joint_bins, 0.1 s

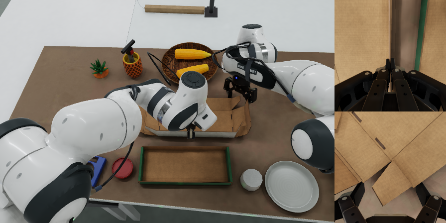R joints 9 46 8 -73 -2 102 -119, 624 -180 13, -33 -3 -94, 62 74 -24, 87. L joints -44 14 1 -121 0 135 47, 450 22 56, 4 1 -100, -100 -5 -4, 4. Camera -4 16 949, 52 10 -85, 10 -99 -6

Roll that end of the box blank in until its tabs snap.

128 127 128 126 128 128 128 253 128 128 128 128 128 128 128 0
